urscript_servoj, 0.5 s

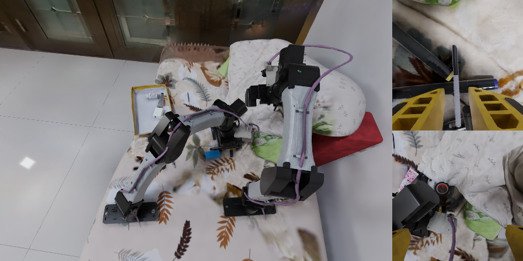R joints -12 78 98 -82 -6 -10, 283 -275 317, 48 -1 -88, -1 -100 0, 94. L joints -53 134 110 -53 15 43, 270 -200 44, -7 -33 -94, -99 15 2, 24. Camera -179 -8 868, 54 -3 -84, -5 -100 0
servoj([-0.2147, 1.3635, 1.7187, -1.4371, -0.0963, -0.1797]) # right
rq_move(0) # right
servoj([-0.9288, 2.3457, 1.9271, -0.9220, 0.2562, 0.7557]) # left
rq_move(191) # left

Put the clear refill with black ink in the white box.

servoj([-0.9333, 2.3667, 1.8962, -0.8902, 0.2145, 0.7481]) # left
rq_move(194) # left
